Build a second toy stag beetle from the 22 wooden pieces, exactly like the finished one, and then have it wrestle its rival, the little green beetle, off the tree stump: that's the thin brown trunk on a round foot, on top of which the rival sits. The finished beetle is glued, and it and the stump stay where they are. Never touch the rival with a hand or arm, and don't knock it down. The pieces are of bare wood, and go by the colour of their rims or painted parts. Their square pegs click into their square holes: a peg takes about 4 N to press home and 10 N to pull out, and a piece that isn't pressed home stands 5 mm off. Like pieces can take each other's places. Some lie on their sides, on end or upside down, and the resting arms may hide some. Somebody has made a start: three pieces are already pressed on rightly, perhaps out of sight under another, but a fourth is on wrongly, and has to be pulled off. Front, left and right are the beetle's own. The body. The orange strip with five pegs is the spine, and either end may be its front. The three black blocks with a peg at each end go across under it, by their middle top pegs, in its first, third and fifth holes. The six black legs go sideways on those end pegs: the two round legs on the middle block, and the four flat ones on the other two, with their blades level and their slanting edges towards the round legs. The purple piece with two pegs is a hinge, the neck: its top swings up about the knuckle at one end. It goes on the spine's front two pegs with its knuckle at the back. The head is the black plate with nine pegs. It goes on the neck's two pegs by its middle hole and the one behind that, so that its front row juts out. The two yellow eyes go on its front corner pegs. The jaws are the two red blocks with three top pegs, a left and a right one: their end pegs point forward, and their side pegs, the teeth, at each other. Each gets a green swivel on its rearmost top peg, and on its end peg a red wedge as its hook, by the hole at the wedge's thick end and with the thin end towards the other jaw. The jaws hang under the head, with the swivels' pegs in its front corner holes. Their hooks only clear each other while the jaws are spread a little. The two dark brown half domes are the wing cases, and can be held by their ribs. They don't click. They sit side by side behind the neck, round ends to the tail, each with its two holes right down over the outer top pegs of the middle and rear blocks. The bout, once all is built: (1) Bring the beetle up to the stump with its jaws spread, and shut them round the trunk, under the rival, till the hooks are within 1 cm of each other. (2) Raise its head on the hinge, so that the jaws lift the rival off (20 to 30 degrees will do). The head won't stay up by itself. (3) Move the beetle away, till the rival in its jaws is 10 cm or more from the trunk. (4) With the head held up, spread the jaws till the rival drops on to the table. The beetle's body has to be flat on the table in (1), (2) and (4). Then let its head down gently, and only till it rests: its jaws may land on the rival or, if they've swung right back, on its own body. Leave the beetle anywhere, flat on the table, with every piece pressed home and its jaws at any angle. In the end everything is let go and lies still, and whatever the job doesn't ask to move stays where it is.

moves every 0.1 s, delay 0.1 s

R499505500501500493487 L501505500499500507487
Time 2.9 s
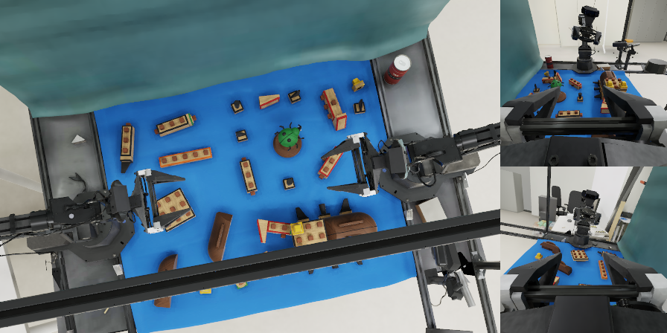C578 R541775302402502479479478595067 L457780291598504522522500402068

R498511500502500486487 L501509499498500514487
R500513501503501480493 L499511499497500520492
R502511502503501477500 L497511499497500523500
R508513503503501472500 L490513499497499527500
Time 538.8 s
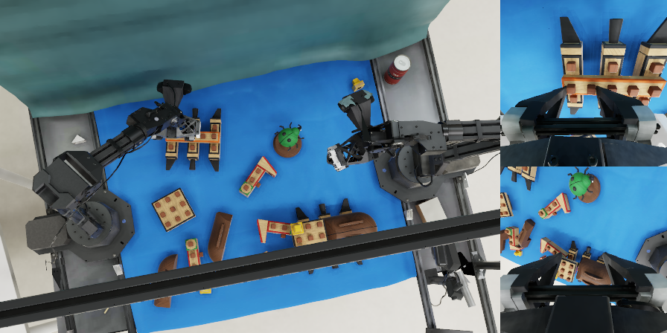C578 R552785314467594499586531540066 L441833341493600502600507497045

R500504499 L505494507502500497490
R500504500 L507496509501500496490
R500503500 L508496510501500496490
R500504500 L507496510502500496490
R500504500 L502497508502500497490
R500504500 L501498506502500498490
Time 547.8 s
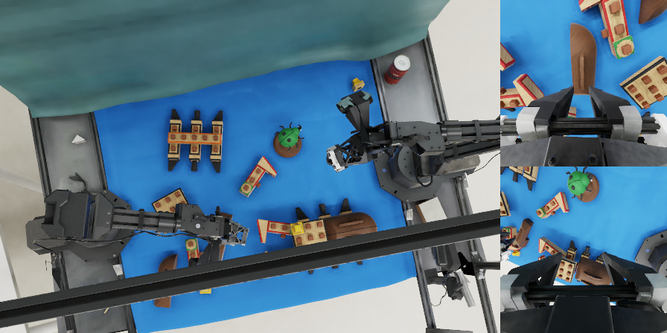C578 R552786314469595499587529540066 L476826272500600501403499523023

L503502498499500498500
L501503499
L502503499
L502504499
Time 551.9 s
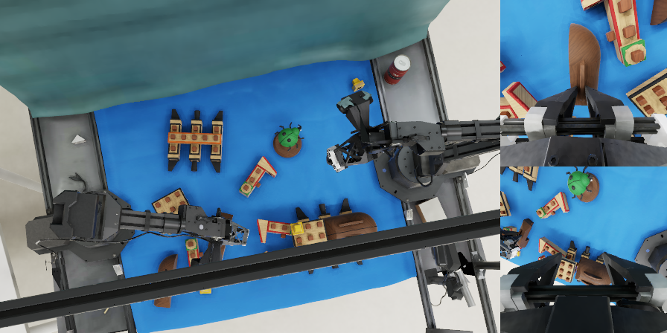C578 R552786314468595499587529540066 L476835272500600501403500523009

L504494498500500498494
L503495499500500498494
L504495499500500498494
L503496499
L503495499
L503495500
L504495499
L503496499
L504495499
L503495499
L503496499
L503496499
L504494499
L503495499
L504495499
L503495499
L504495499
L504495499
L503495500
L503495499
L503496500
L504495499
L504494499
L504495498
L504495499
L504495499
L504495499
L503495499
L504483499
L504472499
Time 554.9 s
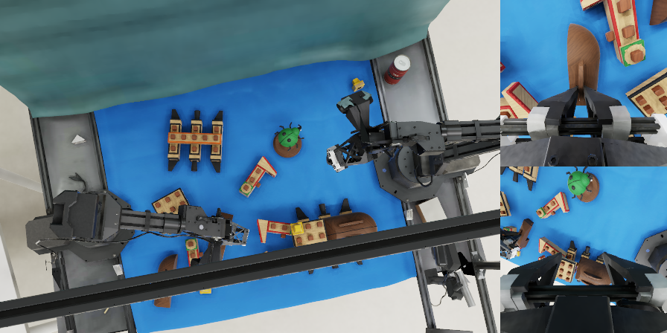C578 R552786314468595499587529540066 L476835272499600501403499523007

L505454499500500497494
L506440499499500495494
L507447509499485495494
L506460518500470495494
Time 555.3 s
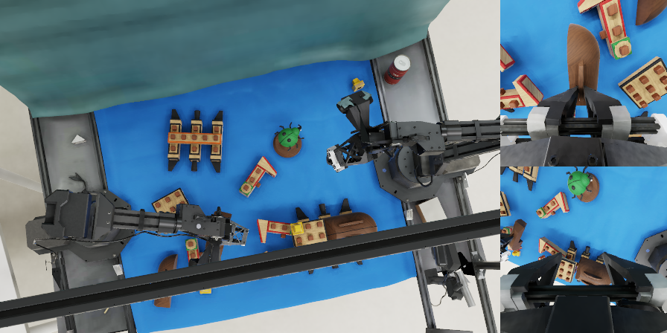C578 R552786314468595499587529540066 L475824271498600501402498521007

L506473529500459496494
L506478532500455495494
L505481533500454495494
L504482532501454495494
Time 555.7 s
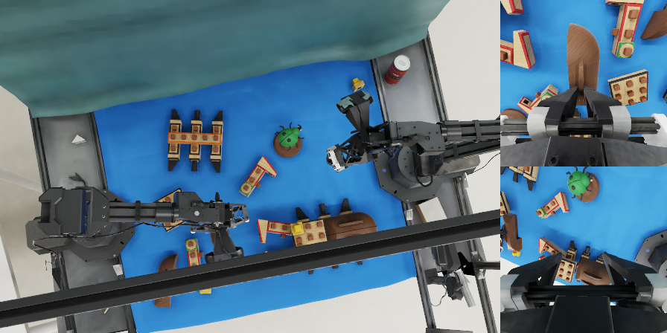C578 R552786314468595499587529540066 L475818280497600501404497472007

L502482532501454496494
L502481532501454495494
L501482532501454495494
L501482533501454494494
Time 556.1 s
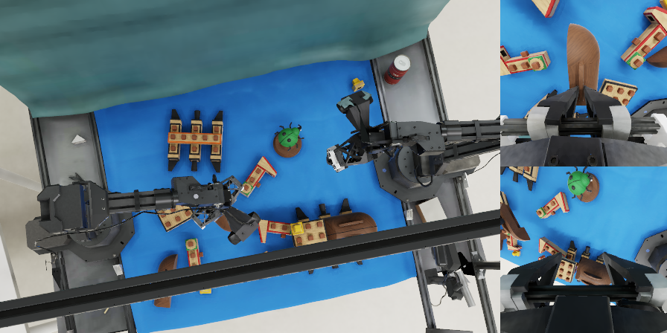C578 R552786314468595499587529540066 L473817290496600501435498424007

L500481533501453495494
L499482533501454495494
L499482532502454495494
L498483532502453495494
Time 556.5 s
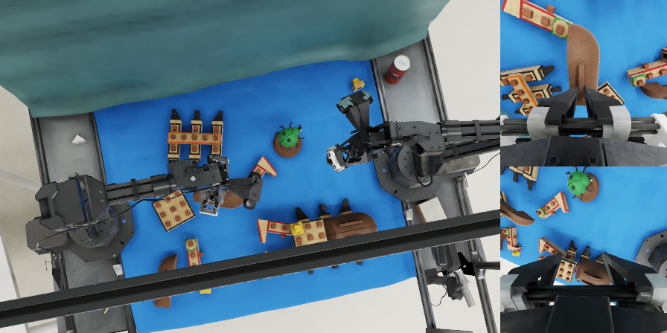C578 R552786314468595499587529540066 L471816299495600500488499401007

L497483532502454495494
L496483533502454495494
L493483534502454495494
L493484533502454495494
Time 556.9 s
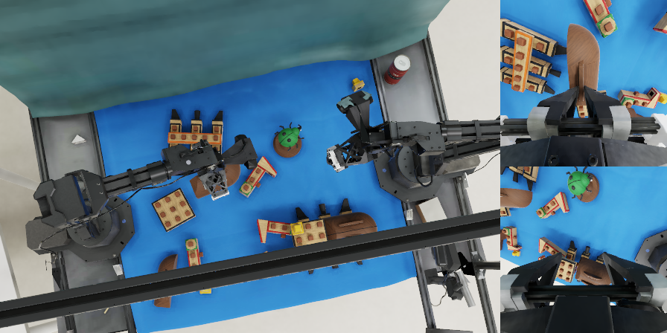C578 R552786314468595499587529540066 L468814309495600499545501411007

L492483532503454496494
L492482531503454495494
L491483532503454496494
L489483533503453496494
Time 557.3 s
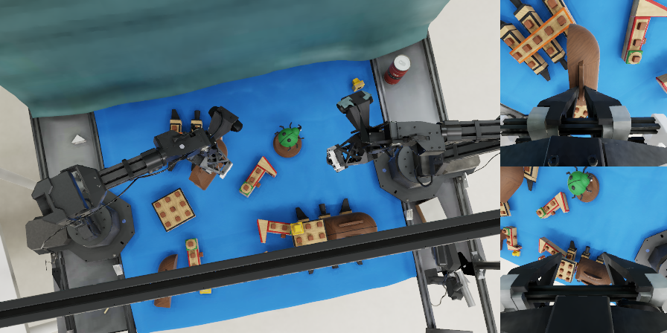C578 R552786314468595499587529540066 L464813317495600498587503451007

L488483533503453496494
L487484532503454496494
L487484531503454496494
L485484531504454497494
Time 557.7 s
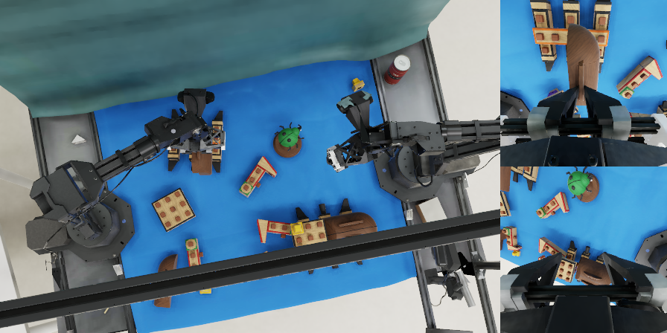C578 R552786314468595499587529540066 L459812327497600497600504507007

L483485531504453497494
L483485530504454497494
L482485529503454497494
L480486529503454497494
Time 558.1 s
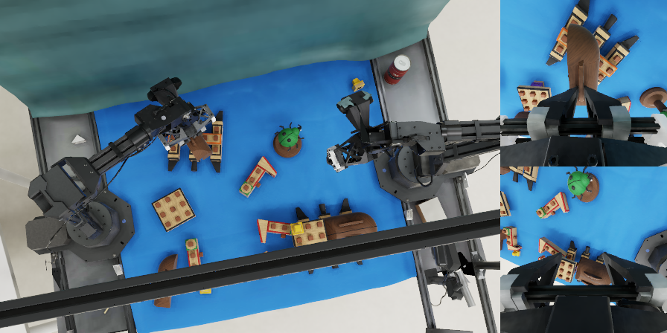C578 R552786314468595499587529540066 L454811335497600496579504561007

L479487528503454498494
L479486527504455498494
L481488524504459498494
L480490523504462498494
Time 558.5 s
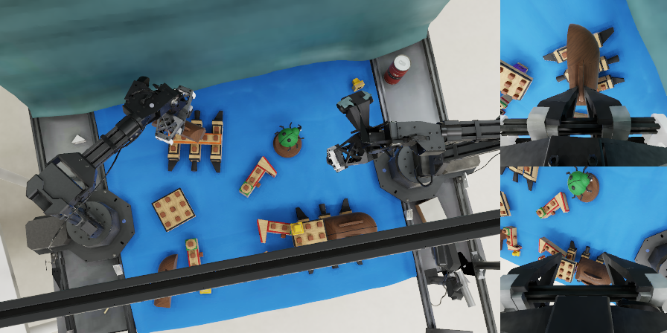C578 R552786314468595499587529540066 L447811343499600496533504594007

L487501519504474497494
L493514512503485498494
L497520507503494499494
L498523504502497499494
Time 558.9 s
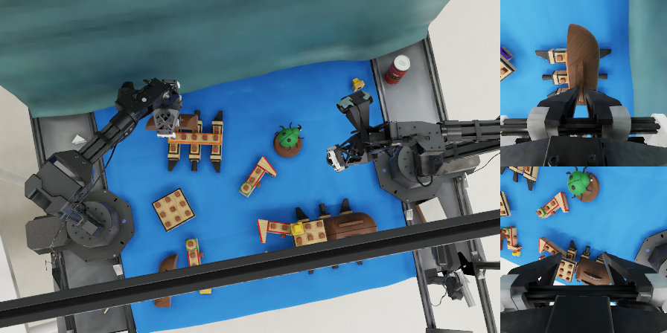C578 R552786314468595499587529540066 L443814348500600498504502600007

L499513503
L499504503
L499498503
L499498503
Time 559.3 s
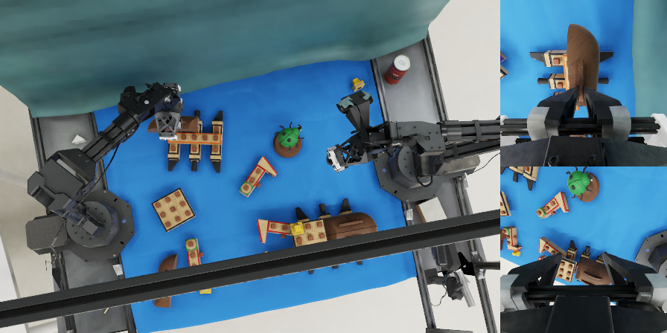C578 R552786314468595499587529540066 L443819348501600498503502600007

L499496503
L498497503
L498497503
L498497503
L499497502
L499498502
L500497502
L499497502
L499498502
L499497502
L499497502
L499497502
L499497502
L500497502
L499497502
L499497501
L499496502
L499498502
L499497502
L499497502
L499497502
L501498502500500500494
L503499501
L505501500499501500494
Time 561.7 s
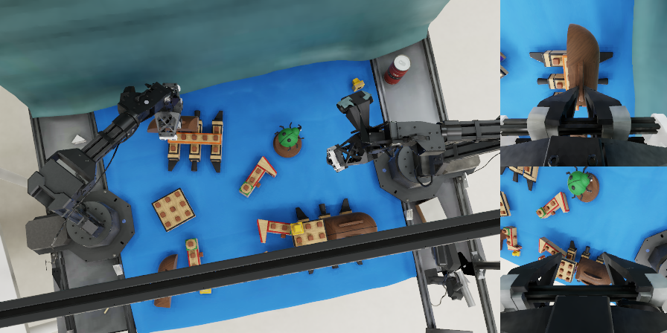C578 R552786314468595499587529540066 L443820348501600498503502600007

L505501501498501500494
L505503500
L503502500
L502502500500501500494
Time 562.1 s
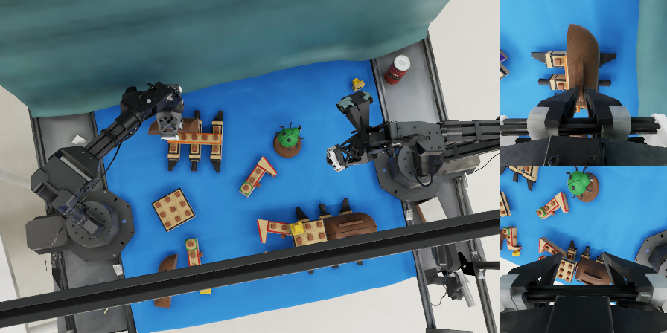C578 R552786314468595499587529540066 L443822348500600495502505600007

L501504499
L501505498
L501505499
L501505499
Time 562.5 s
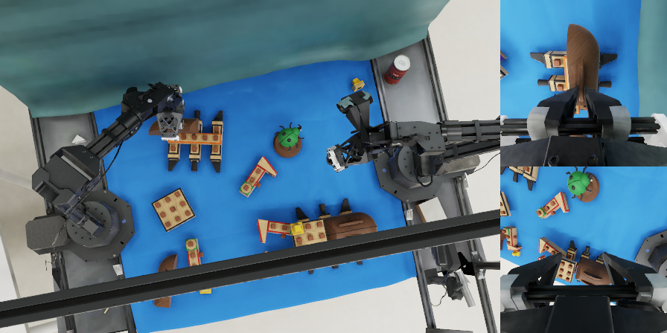C578 R552786314468595499587529540066 L443823348500600495502505600007

L502505499
L501506499
L502504499
L500500500500500500494
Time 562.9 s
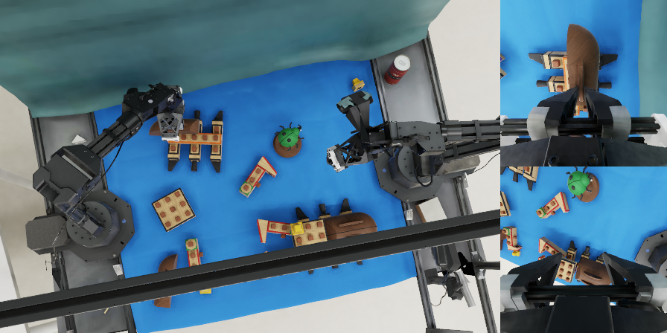C578 R552786314468595499587529540066 L443824348500600495502505600007

L500500500
L500499500
L500498499
L499497499
L501498499
L499499499500501501494
L499502500500503501494
L499504499
L500504500
L502504499
L505502501500500500494
L504501499
L502500498
L499499497
L494498497
L495497497
